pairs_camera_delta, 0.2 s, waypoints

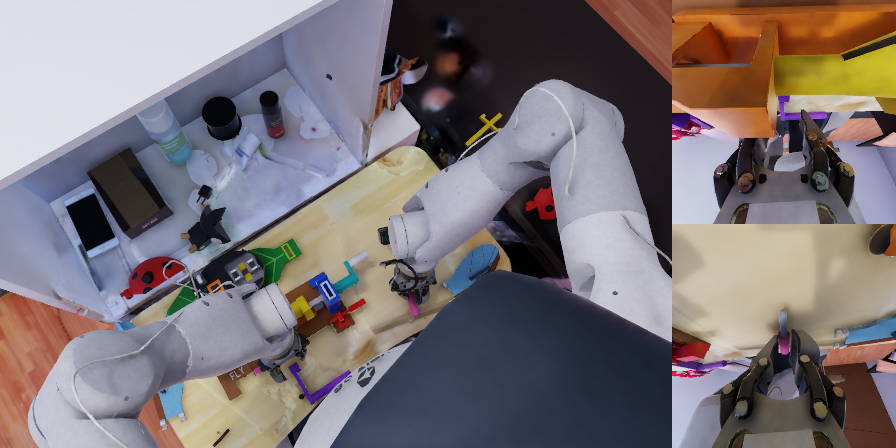R 157 148 1159, 5 53 85, 98 -18 6, 14. L -89 269 1079, 12 49 86, 85 -51 17, 42. Camera 1150, 0 -30 -95

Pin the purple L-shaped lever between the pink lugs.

R: position x=+0 y=-1 z=-1 rotation rx=+0.0 ry=+0.1 rz=-0.1 grip=-14 | L: position x=+0 y=+0 z=+0 rotation rx=+0.0 ry=+0.0 rz=+0.1 grip=-1
